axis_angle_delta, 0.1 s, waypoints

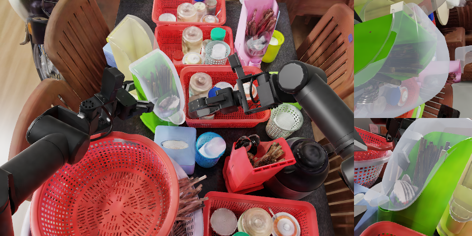R 511 -134 191, 20 91 -37, 17 -41 -90, 74. L 615 -16 189, 43 -81 -41, -88 -47 0, 79. Camera 142 35 880, 46 -14 -88, -30 -95 0

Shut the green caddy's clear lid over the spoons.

right position: -0.1 0.0 0.1; rotation: 0.47 -0.16 0.87 0.2; gripper: 7.5
left position: 0.0 0.0 0.0; gripper: 7.2
